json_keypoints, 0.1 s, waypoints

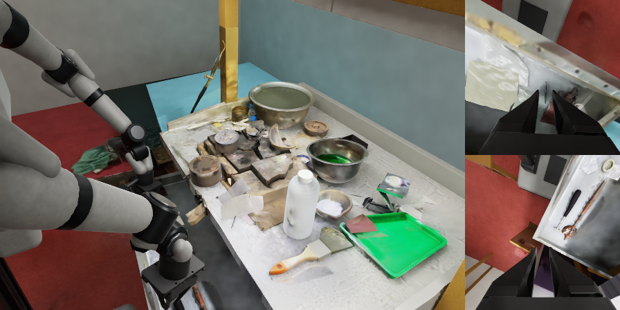R 231 -333 215, -20 -1 -98, 92 34 -19, 22. L 317 190 17, -9 -3 -100, -34 94 0, 24. Camera 149 -741 839, 39 72 -57, 88 -48 0
{"right": {"points": [254.9, -331.3, 332.9, 211.7, -339.9, 219.3, 250.5, -325.5, 211.3]}, "left": {"points": [326.9, 194.0, 136.2, 309.1, 210.8, 16.6, 324.1, 169.3, 16.7]}}

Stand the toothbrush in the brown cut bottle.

{"right": {"points": [254.0, -330.2, 333.7, 211.9, -339.4, 219.8, 250.2, -324.9, 212.1]}, "left": {"points": [328.9, 193.3, 149.9, 310.0, 210.9, 30.5, 326.0, 167.8, 30.4]}}
